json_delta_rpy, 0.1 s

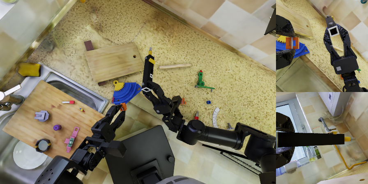R 465 -95 200, 87 36 33, 10 52 -85, 32. L 402 44 153, 47 -73 -49, -81 -15 -56, 28. Camera 363 79 799, 13 -20 -97, -36 -92 14

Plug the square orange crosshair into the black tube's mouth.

{"right": {"grip": 0.00}, "left": {"position": {"x": 0.4, "y": -4.6, "z": 2.6}, "rotation": {"roll": -1.5, "pitch": -0.7, "yaw": 1.1}, "grip": 0.00}}
